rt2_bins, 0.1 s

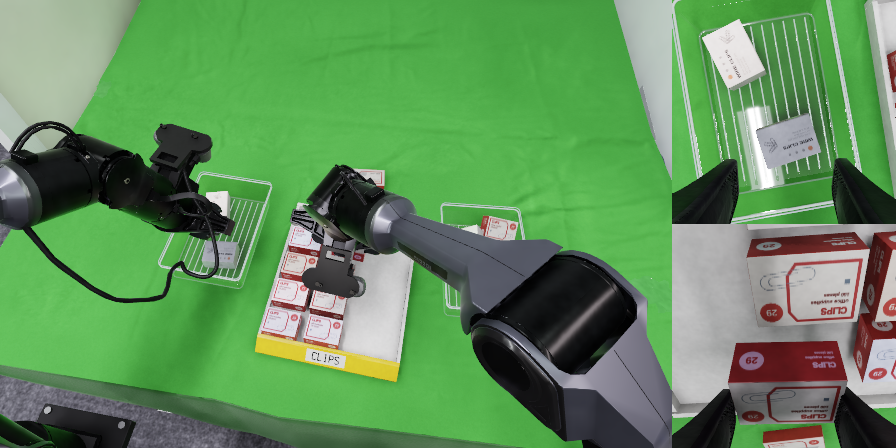R 359 -9 71, 32 -5 -95, 11 99 -1, 51. L 327 211 129, 34 -9 -94, -22 -97 1, 48. Camera 12 -38 689, 51 8 -85, 15 -99 0

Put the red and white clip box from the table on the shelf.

0 128 128 128 128 128 128 152 128 128 128 128 128 128 129
